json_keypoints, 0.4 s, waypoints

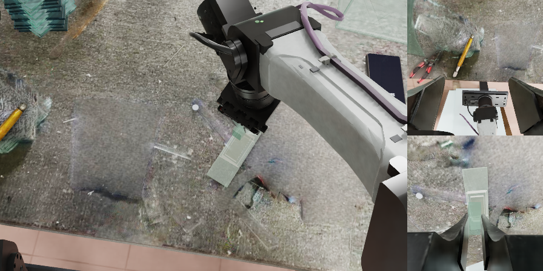R 287 -76 76, 25 -21 -94, -50 -87 6, 16. L 272 278 296, 43 1 -90, 1 -100 -1, 87. Camera 1 2 699, 38 -2 -93, 13 -99 8
{"right": {"points": [257.0, -50.4, 189.1, 296.2, -60.2, 74.7, 278.5, -91.0, 76.8]}, "left": {"points": [220.6, 276.6, 404.7, 272.8, 224.7, 295.9, 271.2, 331.6, 296.7]}}

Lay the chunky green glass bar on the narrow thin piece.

{"right": {"points": [229.9, -59.7, 187.8, 270.1, -69.7, 74.7, 260.8, -88.1, 74.9]}, "left": {"points": [220.5, 276.6, 404.7, 272.7, 224.6, 296.0, 271.1, 331.5, 296.7]}}
